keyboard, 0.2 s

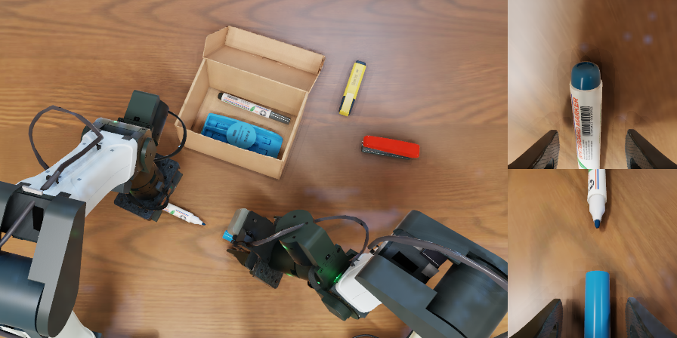R -1 900 176, -72 61 32, 41 0 91, 39. L -135 891 244, 13 99 -5, 43 -1 90, 42. Camera 914, 3 95 32, 100 -3 0

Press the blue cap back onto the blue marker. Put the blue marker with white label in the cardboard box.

-
